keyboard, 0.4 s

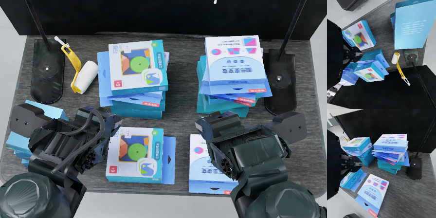R 81 750 318, -27 77 58, 22 64 -74, 0. L -101 750 324, 28 78 56, 26 -62 74, 0. Camera 907, 0 91 42, 100 0 0

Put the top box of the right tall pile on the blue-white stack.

R> d48 r28 w36 q2 L> d48 r28 w32 k1 q1
